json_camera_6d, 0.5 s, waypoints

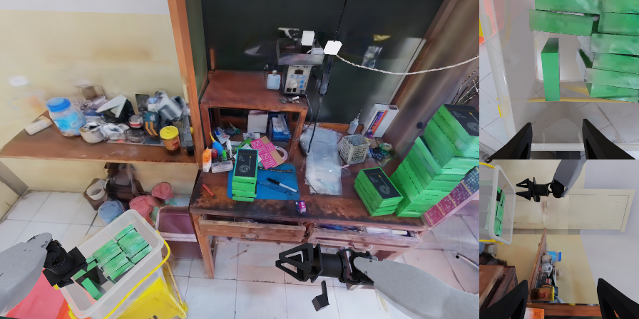R 111 265 621, -100 -8 5, 1 -68 -73, 60. L -545 390 798, -2 69 73, 63 -55 54, 43. Base. Camera 803, 1 -68 -73
{"right": {"position": [0.111, 0.265, 0.621], "rotation": [-0.092, 0.730, -0.677, 0.013, -0.679, -0.734], "gripper": 0.060}, "left": {"position": [-0.545, 0.390, 0.798], "rotation": [-0.775, -0.472, 0.419, 0.631, -0.554, 0.544], "gripper": 0.043}, "base": [0.000, 0.000, 0.000]}

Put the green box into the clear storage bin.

{"done": true}
